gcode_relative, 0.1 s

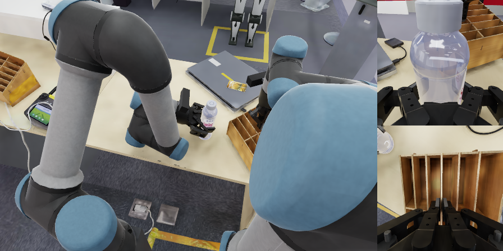R 440 -132 139, 0 0 -100, 56 -83 0, 4. L 461 33 68, 16 -89 -42, -98 -18 0, 41. Camera -120 -5 753, 62 14 -77, 22 -98 0

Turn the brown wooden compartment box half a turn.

T1 G91 G1 X0.2 Y-2.5 Z0.0 A0.0 B0.0 C-8.5 S0.0
T2 G91 G1 X0.2 Y-1.0 Z2.0 A-0.2 B-0.3 C-0.1 S2.6
